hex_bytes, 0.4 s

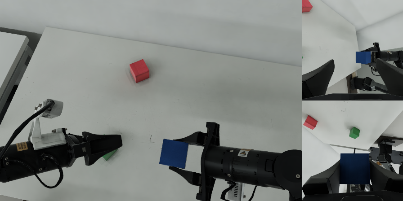R 55 511 103, -75 62 24, -19 16 -97, 48. L -93 473 122, 84 44 33, 52 -82 -23, 89. Camera 750, 0 91 41, 100 0 0

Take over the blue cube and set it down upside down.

7148207FC87665A92AF4882088488771A70B6ED000
